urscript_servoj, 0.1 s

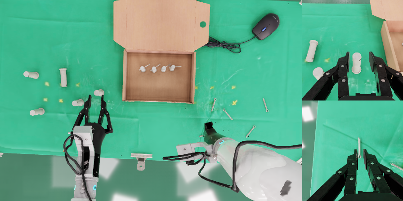R joints 93 -68 -99 79 -111 -68 47, 300 -178 47, -6 -2 -100, 96 27 -7, 12. L joints -28 66 64 -77 73 -54 -24, 427 188 85, 88 1 -47, 1 -100 -1, 36. Camera 455 -1 871, -4 1 -100, 1 -100 -1
servoj([1.6302, -1.1833, -1.7248, 1.3837, -1.9353, -1.1815, 0.8205]) # right
rq_move(227) # right
servoj([-0.4821, 1.1560, 1.1254, -1.3467, 1.2666, -0.9377, -0.4255]) # left
rq_move(168) # left

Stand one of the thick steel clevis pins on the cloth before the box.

servoj([1.6279, -1.1816, -1.7265, 1.3832, -1.9352, -1.1819, 0.8182]) # right
rq_move(229) # right
servoj([-0.4828, 1.1558, 1.1264, -1.3467, 1.2658, -0.9385, -0.4258]) # left
rq_move(167) # left
